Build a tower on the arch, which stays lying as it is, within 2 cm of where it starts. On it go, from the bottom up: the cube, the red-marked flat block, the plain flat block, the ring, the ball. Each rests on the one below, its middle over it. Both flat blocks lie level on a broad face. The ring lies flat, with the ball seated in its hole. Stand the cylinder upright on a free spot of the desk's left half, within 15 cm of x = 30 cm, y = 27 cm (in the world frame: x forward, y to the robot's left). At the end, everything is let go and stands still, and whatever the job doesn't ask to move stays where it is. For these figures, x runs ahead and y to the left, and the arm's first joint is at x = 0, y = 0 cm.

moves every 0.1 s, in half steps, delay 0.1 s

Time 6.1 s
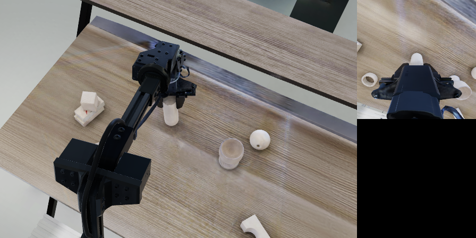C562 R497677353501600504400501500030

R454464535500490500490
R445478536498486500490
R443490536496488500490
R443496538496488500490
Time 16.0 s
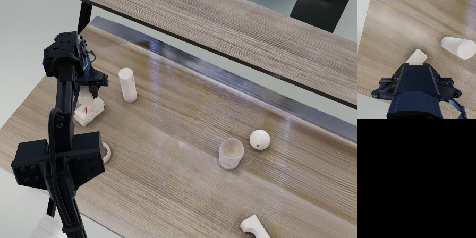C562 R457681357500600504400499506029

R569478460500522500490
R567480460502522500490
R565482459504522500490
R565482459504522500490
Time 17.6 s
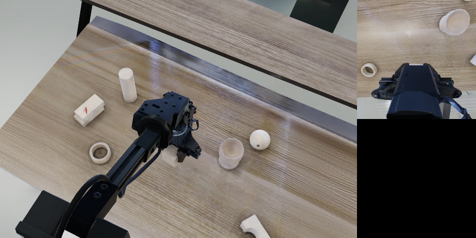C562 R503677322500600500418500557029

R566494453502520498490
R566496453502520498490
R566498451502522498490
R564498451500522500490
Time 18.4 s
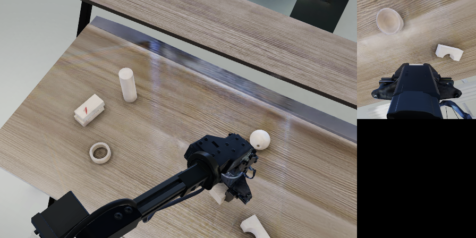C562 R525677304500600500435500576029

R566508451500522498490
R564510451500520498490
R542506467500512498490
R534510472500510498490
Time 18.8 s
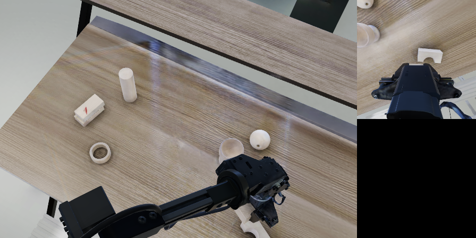C562 R535680297499600500445500583029

R535514474500510498490
R533516474500510498490
R524510481500508498490
R513512490
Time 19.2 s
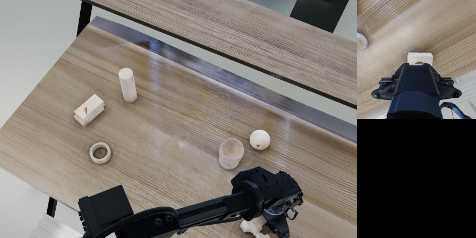C562 R539683293499600500450500586029

R509514493
R505516495
R505514495
R503514494
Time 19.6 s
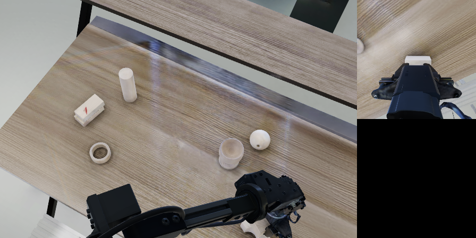C562 R540686293501600500450500587029

R503514492
R501514492
R503508494
R502502496
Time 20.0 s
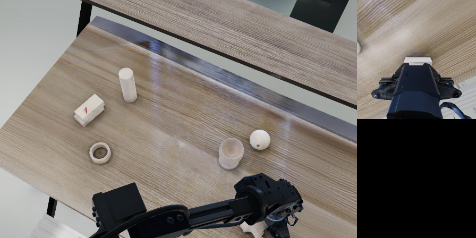C562 R540688293501600500450500587029

R503500494
R505498495
R504498497
R504498497
R502498496
R502498496
hold
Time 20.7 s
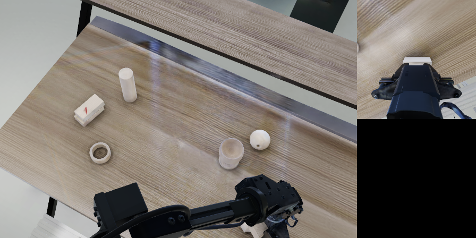C562 R540688293501600500450500587029

hold
hold
R500504504500498498490
R499510508502496496490
R495514507
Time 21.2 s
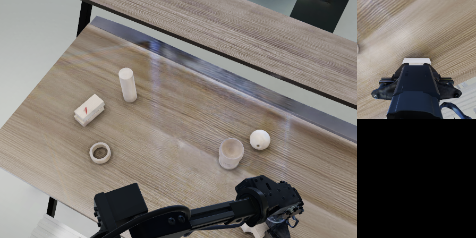C562 R541689293503600501450500587029

R493514507502496498490
R493510507
R494504503
R495502505
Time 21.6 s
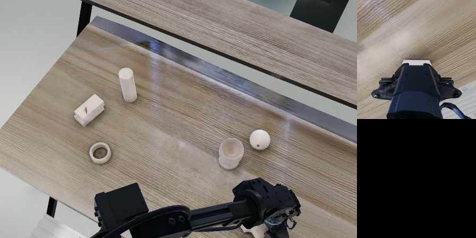C562 R541690293505600502449501586029

R495502505
R495502505
R495502505
R496502503
R498502502
hold
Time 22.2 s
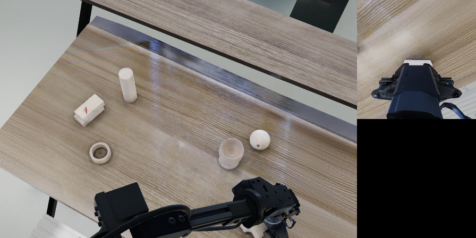C562 R541690293504600502449500586029

hold
R498500500500500500517
R498500500500500500517
R500500500500500500511
hold
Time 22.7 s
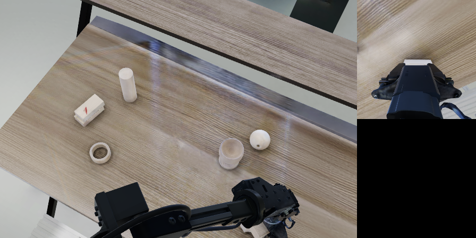C562 R540691293504600502449500586044

hold
hold
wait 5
R506482503500500498511
R509464505500500498511
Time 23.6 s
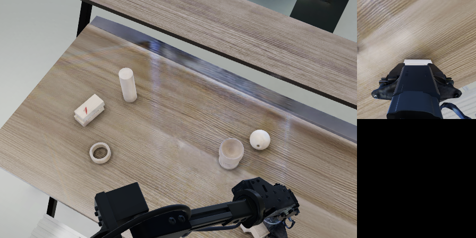C562 R540691293504600502449500586050

R507444505500500498506
R504428502
R484440514
R464458528500498496500
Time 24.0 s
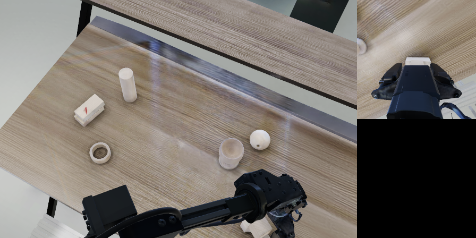C562 R541680295505600503448500586055

R447474538498494500500
R441482539498494502500
R439490541498492502500
R439490539498492500500
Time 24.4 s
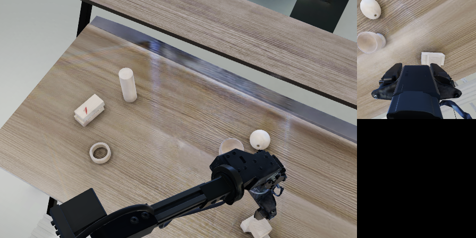C562 R531676304505600504446499584055

R439492539498492500500
R439492539496492500500
R439494539496492502500
R439496537496490502500
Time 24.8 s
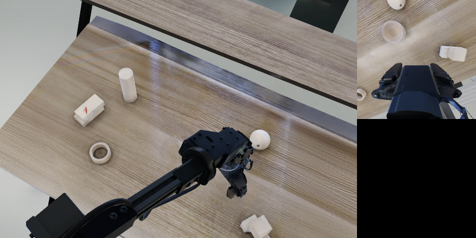C562 R519675313504600505443498582055

R439498537496490500500
R439498535496492500500
R439496537496490500500
R441496537496490500500
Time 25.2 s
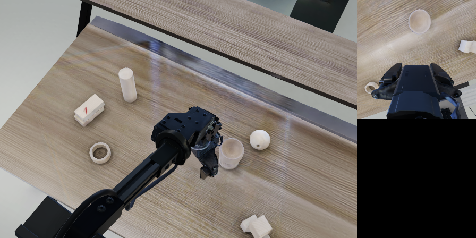C562 R507675321502600504440498580055

R441498537496490498500
R443498538498492498500
R443502540496492500500
R443502540496492500500
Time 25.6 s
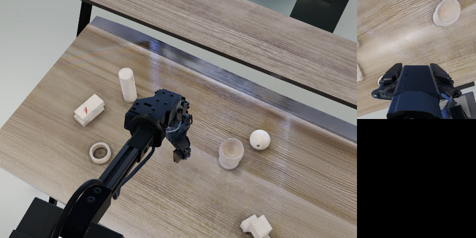C562 R496675329502600505437497578055

R443504538496492500500
R441504537496492500500
R441504539496492500500
R441504539496492500500
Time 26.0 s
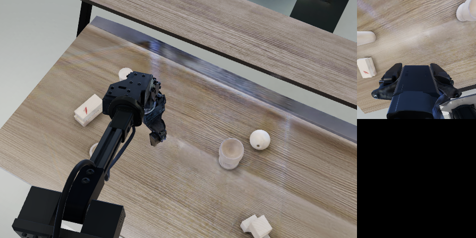C562 R484676337501600504434497575055

R441506539496492498500
R443508538496492498500
R443510538496492500500
R443510536496494500500
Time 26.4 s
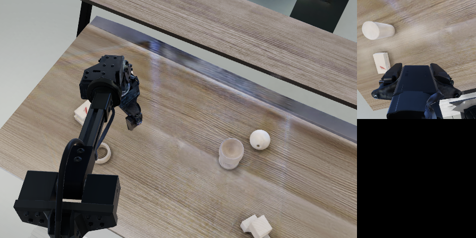C562 R473677345500600504430497571055

R443512536496494500500
R443512538496494498500
R443516538496494498500
R444520534498494500500
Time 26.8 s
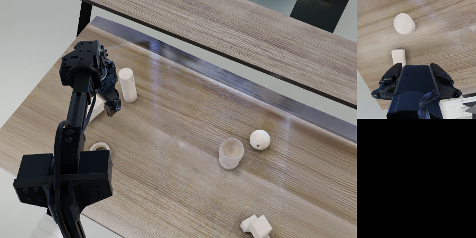C562 R462679354500600503427498569055

R466514518
R476518513
R478520517496500498500
R476524517496496498500
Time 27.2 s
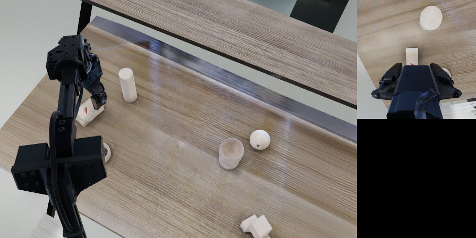C562 R455682358500600503426498567055

R485518508
R496518502
R502518500
R504518500
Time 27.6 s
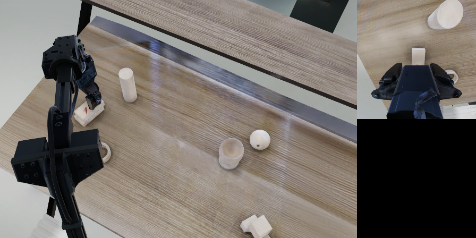C562 R453686359500600501424499566055

R504516500
R504516500
R502516498
R502516500
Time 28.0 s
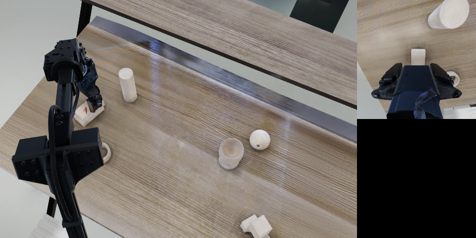C562 R453689359500600501424500566055

R502512500
R502506500
R502504500
hold
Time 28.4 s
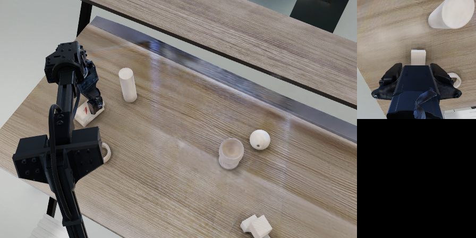C562 R453690359500600500424500566055

hold
hold
hold
R502510500
R500518498
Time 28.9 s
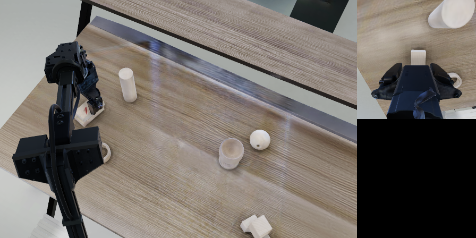C562 R453690359500600501425500566055

R500518498
R502518498
R502516500
R500516500
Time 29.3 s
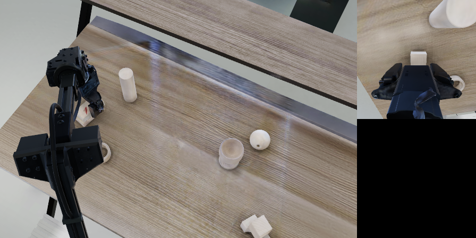C562 R453694359500600501425500566055

R500516498
R500510498
R500504500498502500464
R502502500498502500464
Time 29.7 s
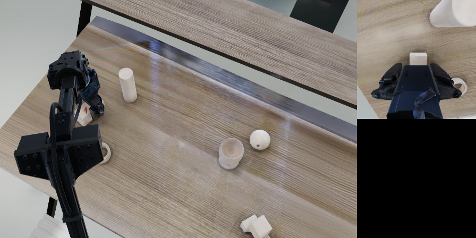C562 R453696358500600500425500567042

R502500500500500500478
R502498500500500500491
R502498502500500500491
R502498502500500500491
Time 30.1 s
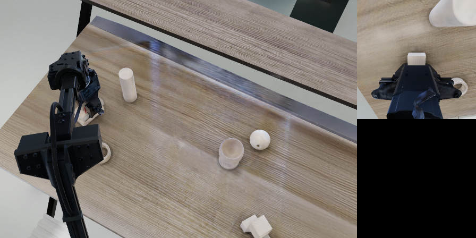C562 R453697358500600500425500567028

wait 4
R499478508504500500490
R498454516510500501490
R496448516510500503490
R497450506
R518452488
